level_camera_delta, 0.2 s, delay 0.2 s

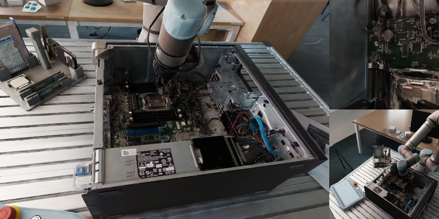R 42 437 484, -6 94 34, 18 34 -92, 15. Camera 493, 10 75 66, 99 -13 0

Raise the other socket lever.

R501509501500500500501
